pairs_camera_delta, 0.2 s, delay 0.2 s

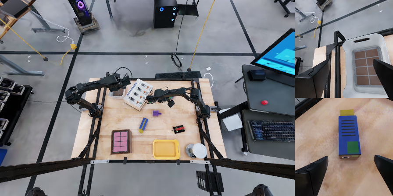R 186 -5 1086, 48 -7 87, 66 69 -30, 71. L -272 -136 995, -31 -33 89, 90 20 38, 64. Camera 1054, 0 -40 -91

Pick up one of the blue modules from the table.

R: position x=+11 y=+1 z=+21 rotation rx=-0.1 ry=+0.0 rz=-0.4 grip=+1 | L: position x=+0 y=+0 z=+0 grip=+1
